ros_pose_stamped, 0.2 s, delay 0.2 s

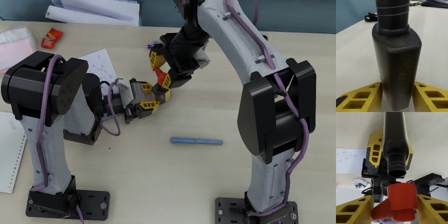R 301 16 147, -32 49 -81, -84 -54 1, 43. L 287 37 31, 30 -94 -18, -95 -31 1, 31. Camera 14 -15 796, 29 2 -96, 5 -100 0
right_pose: {position: {x: 0.3013, y: 0.0157, z: 0.1470}, orientation: {x: -0.835, y: 0.457, z: 0.271, w: 0.143}}
right_gripper: {position: 0.0432}
left_pose: {position: {x: 0.2866, y: 0.0370, z: 0.0315}, orientation: {x: 0.623, y: -0.450, z: 0.515, w: 0.379}}
left_gripper: {position: 0.0305}

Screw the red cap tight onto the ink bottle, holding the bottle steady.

right_pose: {position: {x: 0.3048, y: 0.0156, z: 0.1430}, orientation: {x: -0.834, y: 0.464, z: 0.262, w: 0.141}}
right_gripper: {position: 0.0327}
left_pose: {position: {x: 0.2866, y: 0.0371, z: 0.0316}, orientation: {x: 0.624, y: -0.450, z: 0.515, w: 0.379}}
left_gripper: {position: 0.0228}
